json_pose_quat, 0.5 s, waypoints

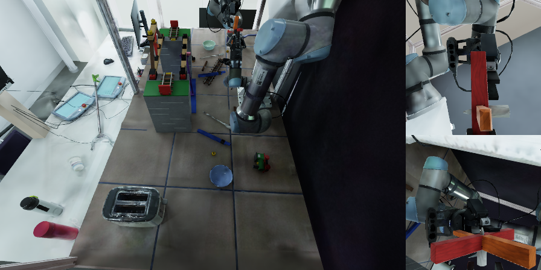R 263 -82 527, -20 92 -32, -38 23 90, 26. L 222 -7 507, 2 -75 66, 90 30 31, 20. Camera 384 1118 1019, 2 -57 -82, -100 -5 1
{"right": {"position": [0.263, -0.082, 0.527], "rotation": [0.031, -0.217, 0.784, 0.581], "gripper": 0.026}, "left": {"position": [0.222, -0.007, 0.507], "rotation": [0.774, 0.342, 0.228, -0.483], "gripper": 0.020}}

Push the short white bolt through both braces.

{"right": {"position": [0.398, -0.062, 0.487], "rotation": [0.015, -0.023, 0.834, 0.551]}, "left": {"gripper": 0.000}}
